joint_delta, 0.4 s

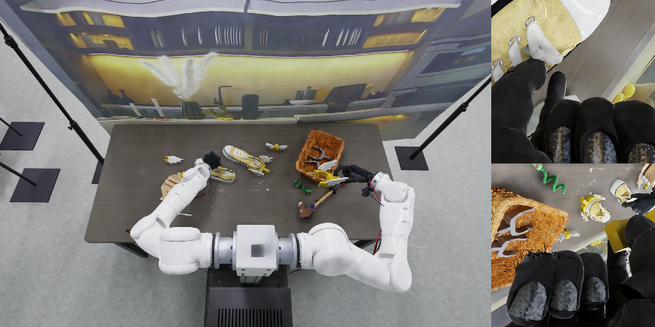R joints -116 -36 124 -91 18 -27 58, 343 -371 277, -21 95 -24, -93 -12 35, 9, tips 14 -148 196, 10 -158 188, 2 -128 109, 15 -127 98, 24 -125 89. L joints 69 -52 -45 -82 92 -7 -9, 530 202 48, 15 7 -99, 94 -33 12, 10, tips -6 152 185, -1 160 180, -18 123 105, -6 123 92, 0 126 80. Camera -151 42 1347, 47 -2 -88, 0 -100 2

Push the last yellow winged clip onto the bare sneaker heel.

R590525372493504511472491t500500500i500500500 L501499502503498496499501t500500500
